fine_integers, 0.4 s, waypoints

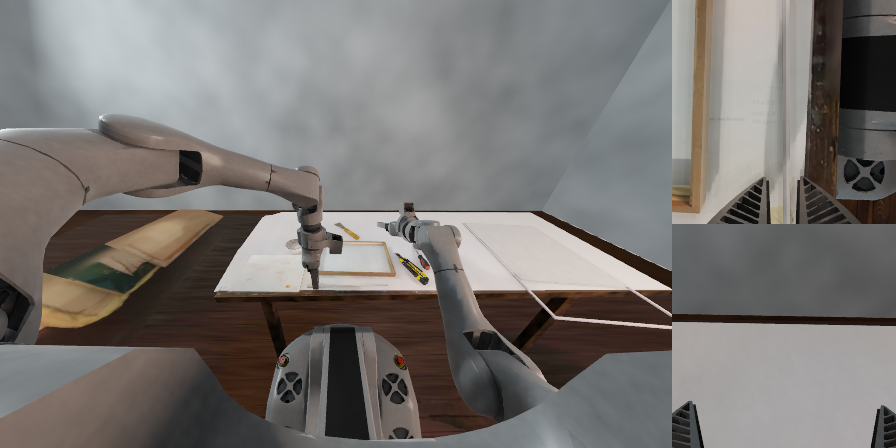R 512 -232 111, 90 0 -43, 0 -100 0, 119. L 241 98 16, 0 0 -100, -100 -5 0, 19. Base. Camera -242 23 547, 87 0 -50, 1 -100 0
51218,-23182,11054,-26527,-11,-16791,11877,24094,9755,1603,22800,-21607,59,1946,0,0,0

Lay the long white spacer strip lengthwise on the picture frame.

51218,-23182,11054,-26535,-10,-16778,11877,24026,9655,1951,22767,-21648,79,1906,-1,0,0
